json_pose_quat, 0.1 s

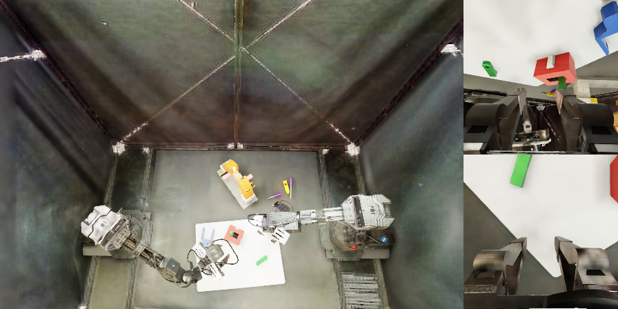R -14 -137 75, -7 -8 -99, 57 82 -10, 33. L -79 48 99, 48 -62 -62, 79 62 -1, 36. Camera -210 14 1247, 44 1 -90, 1 -100 0
{"right": {"position": [-0.014, -0.137, 0.075], "rotation": [0.020, -0.300, -0.953, 0.047], "gripper": 0.033}, "left": {"position": [-0.079, 0.048, 0.099], "rotation": [0.393, 0.391, 0.809, -0.194], "gripper": 0.036}}

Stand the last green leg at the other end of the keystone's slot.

{"right": {"position": [0.020, -0.146, 0.078], "rotation": [0.052, -0.265, -0.962, 0.044], "gripper": 0.028}, "left": {"position": [-0.101, 0.020, 0.089], "rotation": [0.413, 0.389, 0.798, -0.205]}}
